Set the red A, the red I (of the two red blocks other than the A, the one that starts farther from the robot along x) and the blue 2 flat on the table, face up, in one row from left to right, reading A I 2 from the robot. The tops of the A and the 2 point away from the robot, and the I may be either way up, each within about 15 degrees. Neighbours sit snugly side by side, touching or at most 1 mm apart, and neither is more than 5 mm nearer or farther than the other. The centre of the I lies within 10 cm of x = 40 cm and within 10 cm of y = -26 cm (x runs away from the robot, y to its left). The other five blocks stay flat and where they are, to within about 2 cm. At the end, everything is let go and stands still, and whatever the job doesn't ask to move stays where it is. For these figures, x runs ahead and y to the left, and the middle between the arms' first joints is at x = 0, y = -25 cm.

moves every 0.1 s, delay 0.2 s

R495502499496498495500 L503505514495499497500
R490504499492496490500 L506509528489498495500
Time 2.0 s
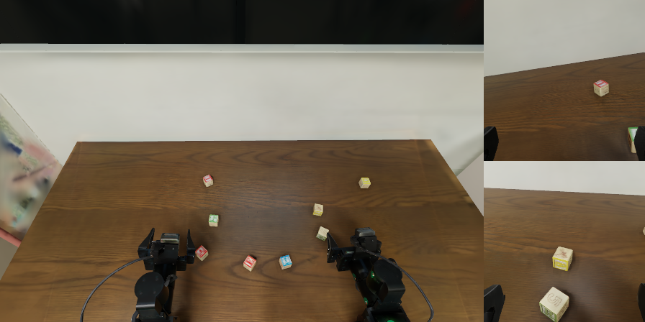C551 R571678332490524597599497511091 L448670328497508600598518501091

R490500500493496489500 L505516527486497494500
R492489502496496488500 L502508529487494493495
R492483503497496487500 L503491535493492492495
R491484503496495487500 L504490540492492492500
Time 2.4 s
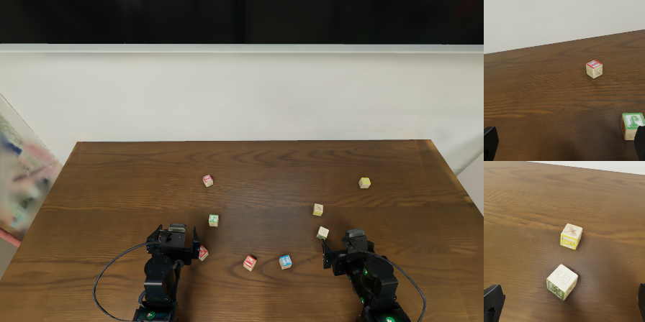C551 R568684330488537592598490517091 L450678335498524597599515499089

R491484503496494487500 L504495541491491491500
R491484503496494487500 L504494543491491491500
R490484504497493488500 L505491543493491491500
R489485505497493488495 L506493544493491491494
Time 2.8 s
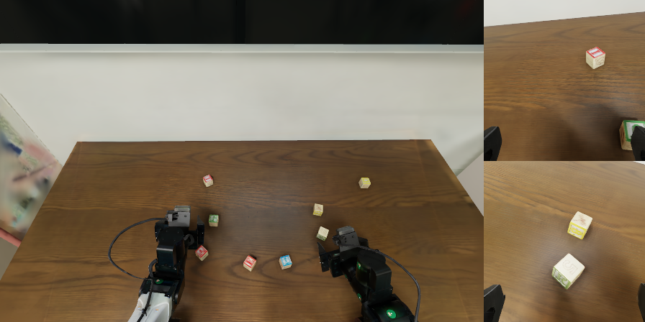C551 R564686329486548586594480526091 L452682347494541591600508503087

R489486505497492488495 L507496545492490491494
R488486505497492488500 L507498544492490491500
R488485505497491489500 L508497544492489492500
R487485505496491489500 L508498546491489492500
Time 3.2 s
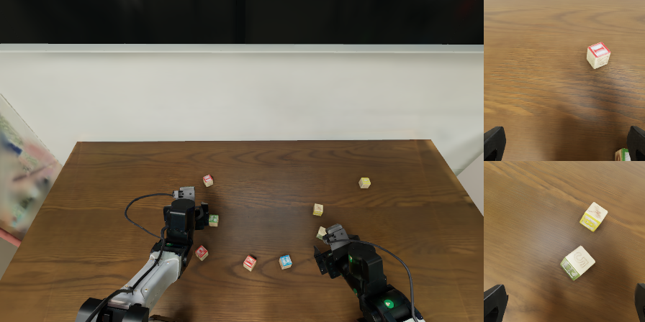C551 R561687328485558580588471537087 L454685359491555583600502510081

R487485506497491490500 L508497545493489493500
R486486506497490491500 L508498546493488493495
R486487506497489491500 L509501546492488493495
R485487506497488492500 L509502546493488494500
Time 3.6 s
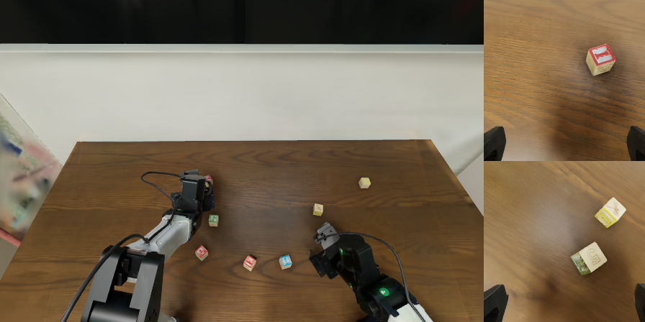C551 R558688327485568572581466549087 L457689370487568572598499519079

R484487506497487492495 L509504546493488494500
R482487506496486493495 L509505545493487495500
R481487506497486494500 L509506544494488495500
R484486506499489497500 L507502532498491497500
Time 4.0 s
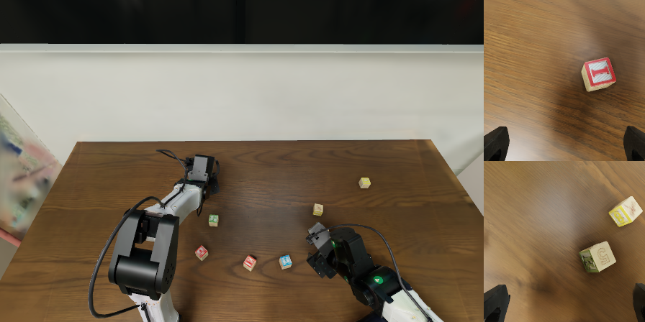C551 R556689326486576564571463560082 L459693382484579559596498529077

R484488505499489497500 L505502527498491498494
R484488506499489498500 L505502524497492498494
R483487506499489498500 L505503527498492499500
R484488505499490498500 L505505523499493499500
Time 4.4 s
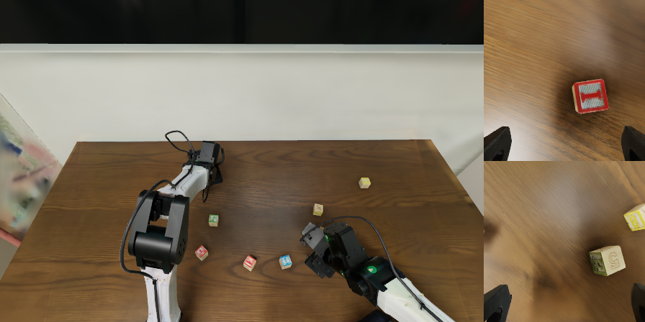C551 R553690326485580558563463568082 L461695390482584551593498537071

R484487506500491499500 L504504520499494499500
R486486507501493501500 L503501515501496500500
R486487506500492500500 L502500514501496500500
R485488506499491500500 L502501513500496500500
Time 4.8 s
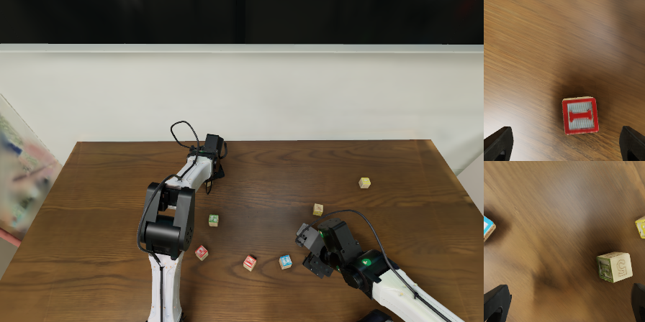C551 R551691326485584553557464574082 L462698394481586546591498541071

R483489506498490499500 L503502515500496500500
R483490506498489499500 L503504515500496500500
R483490506499489500500 L502505514500496501500
R485488506500491501500 L502503511500497501500
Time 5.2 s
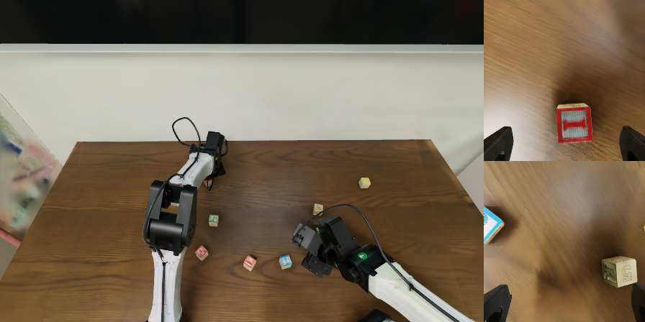C551 R550692325485587547550466579082 L462698396480588544590498544071

R487487506501494502500 L501501509
R488487506502495502500 L501499508
R489487506503496503500 L501498508
R490488506503497503500 L501499507
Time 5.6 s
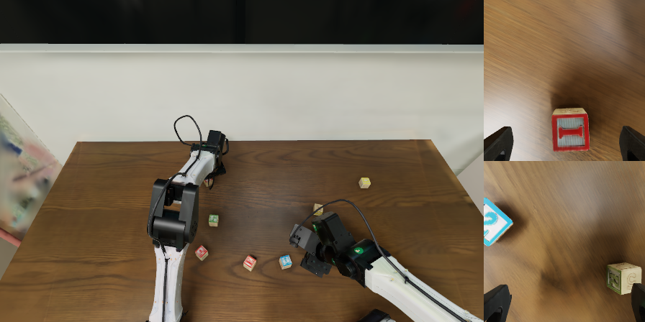C551 R548692325484588544546467582082 L462699398480588543589499545071

R490488506503497503500 L501500506
R492489506502498502500 L501500505
R495493504 L501500503
R498497501
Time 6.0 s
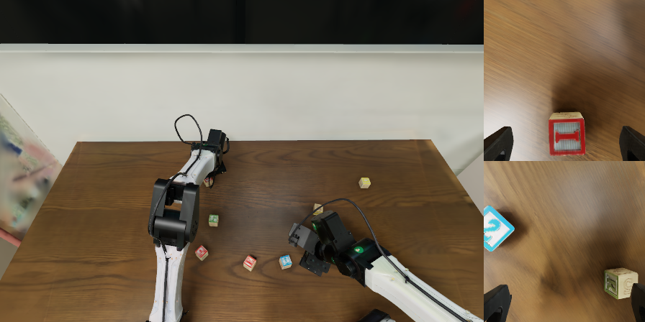C551 R546690326481587546545466583082 L463699399479588543589499546071

R500501499
hold
hold
hold
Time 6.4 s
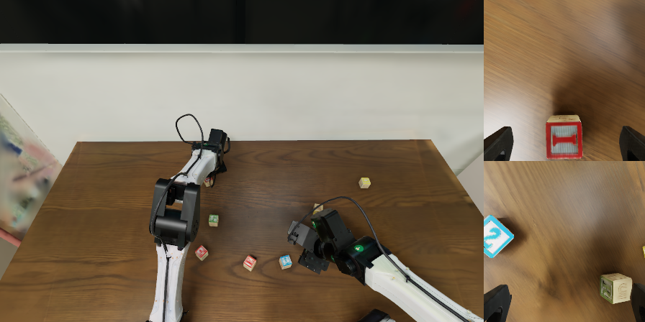C551 R546689327480587546544466583082 L463699399478587544589499546071

R494502498496494498495 L501505497500499500500
R489503495492487495495 L502508494
R483504495490482495500 L502513491500498500500
R481503495491479496500 L502517487499497500500
R481504494490478497500 L500517488499497500500
R481506493490477497500 L499514491499497500500
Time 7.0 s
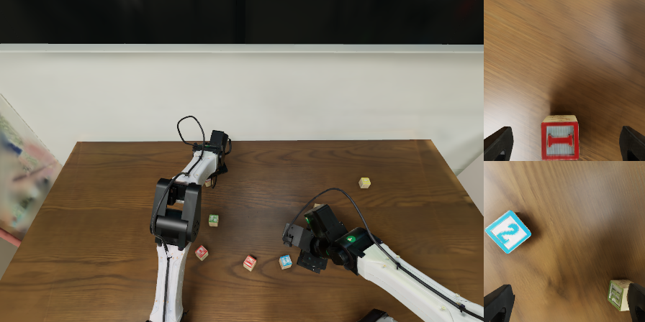C551 R542691325480593532530474592078 L464702398478587544588499547071

R481507494490476499500 L498514493
R482508494490476500500 L498516493499498500500
R487505495493483501500 L498516493
R489506496494484501494 L498517492498499501495
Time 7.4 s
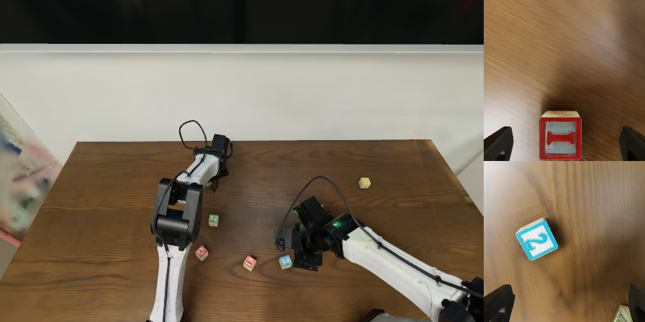C551 R537693323479596515507486599078 L464704398477587544587498549071

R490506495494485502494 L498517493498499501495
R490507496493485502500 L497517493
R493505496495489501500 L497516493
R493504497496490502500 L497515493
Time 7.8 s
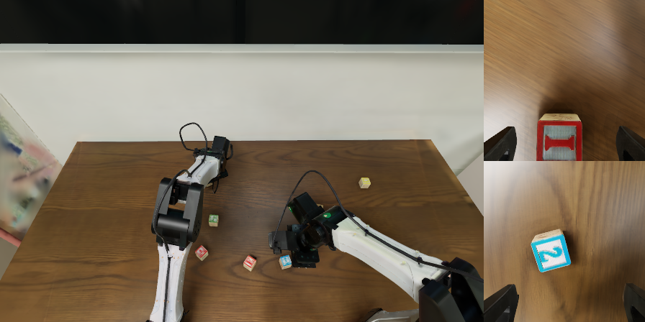C551 R534695322477597505492493599072 L464706398476586544586498550067

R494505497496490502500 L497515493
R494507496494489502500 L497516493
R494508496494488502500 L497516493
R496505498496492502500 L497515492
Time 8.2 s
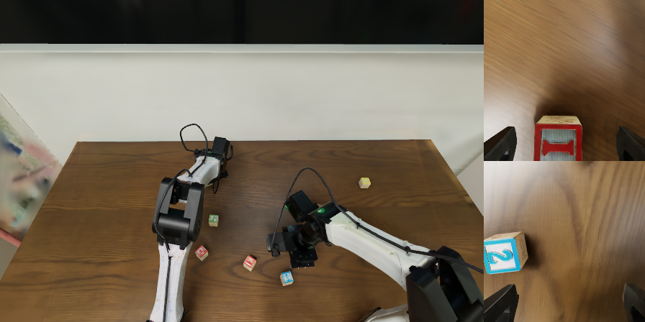C551 R532697321476597498482498598072 L464707399476586545586498550067

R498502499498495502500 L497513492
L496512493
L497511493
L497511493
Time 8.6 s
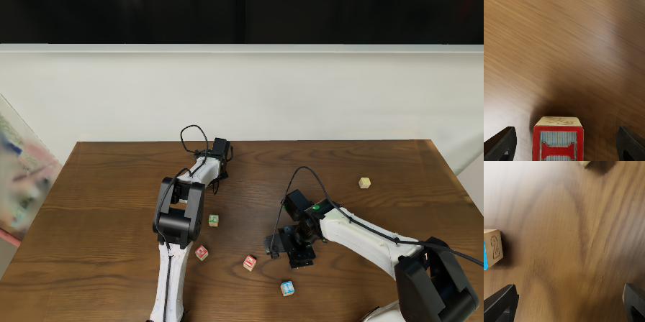C551 R531698321475597494475499597072 L464708399476586544586498550067

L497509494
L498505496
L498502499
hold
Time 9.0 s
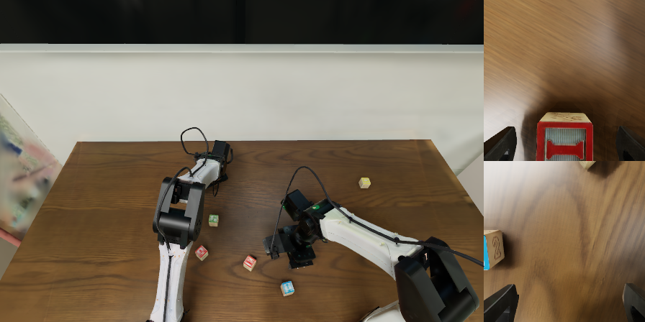C551 R531698320475596493474500597072 L464710397476587543586499550067

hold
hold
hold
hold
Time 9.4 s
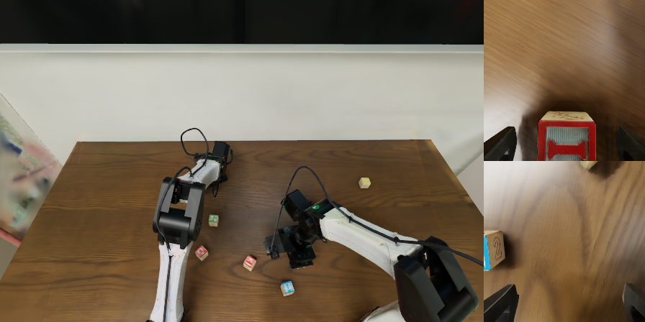C551 R531698320474596493474500597072 L464711397476587542586499550067

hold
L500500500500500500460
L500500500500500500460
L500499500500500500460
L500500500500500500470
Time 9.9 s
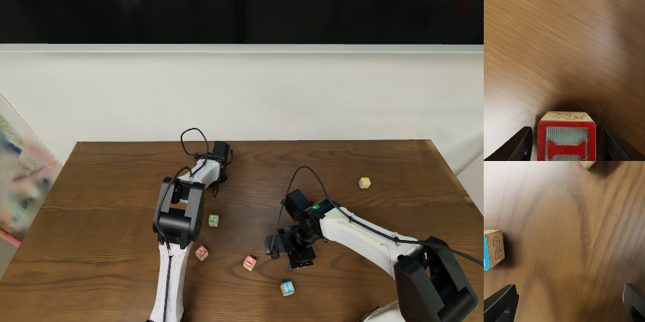C551 R531698320474596493475500597072 L464711397476587542586499550030

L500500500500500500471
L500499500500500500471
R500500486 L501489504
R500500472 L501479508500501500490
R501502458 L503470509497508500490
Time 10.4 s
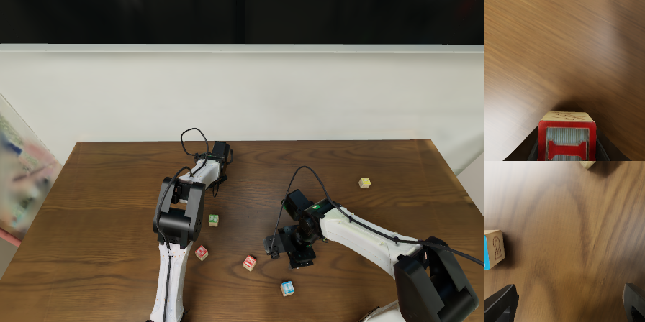C551 R531698320474596493475500597072 L464711397476587542586500550030

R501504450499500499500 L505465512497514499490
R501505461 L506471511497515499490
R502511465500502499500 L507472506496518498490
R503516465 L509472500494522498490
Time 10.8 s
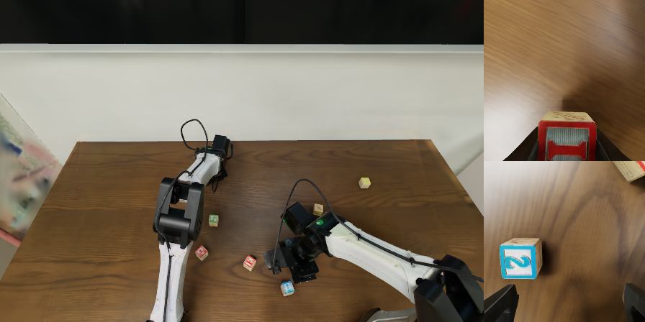C551 R531698308474596491472501596072 L464704397478590538590504543030

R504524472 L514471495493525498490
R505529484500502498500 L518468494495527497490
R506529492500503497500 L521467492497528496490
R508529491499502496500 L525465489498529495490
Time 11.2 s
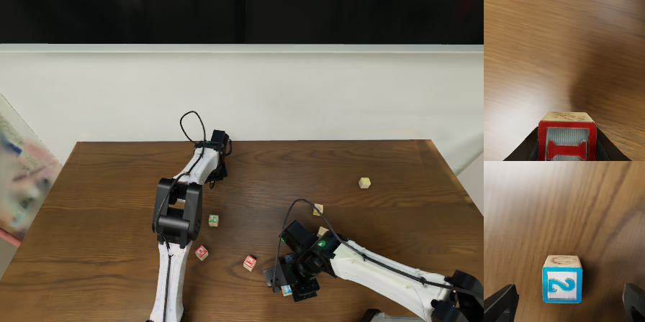C551 R529702301472596493472499596072 L466702393485594530597508523030

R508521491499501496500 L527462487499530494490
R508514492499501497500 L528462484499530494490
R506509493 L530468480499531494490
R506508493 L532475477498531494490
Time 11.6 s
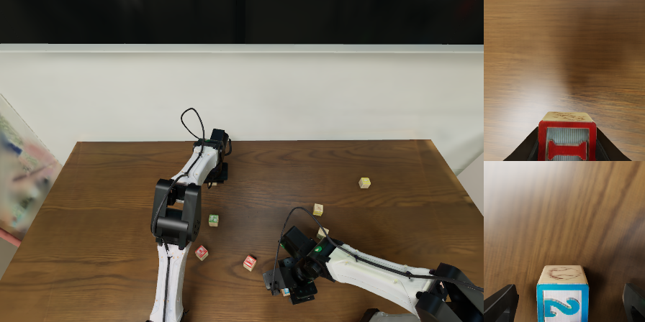C551 R530708300473596492473500596072 L471698389495596526600506497030

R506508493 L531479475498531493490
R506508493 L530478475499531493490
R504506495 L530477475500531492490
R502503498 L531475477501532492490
